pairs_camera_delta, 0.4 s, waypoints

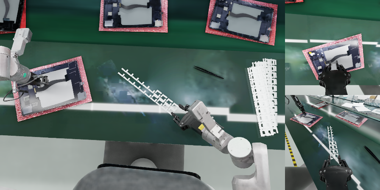R 131 61 806, -57 -41 71, 70 -69 17, 34. L -375 -44 829, 0 14 99, 100 -5 1, 20. Camera 848, 0 -22 -97

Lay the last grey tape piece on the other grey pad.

R: position x=-2 y=-4 z=-6 rotation rx=+0.9 ry=-0.3 rz=-0.1 grip=+1 | L: position x=-60 y=+1 z=+14 rotation rx=-2.3 ry=-2.0 rz=-7.8 grip=-6
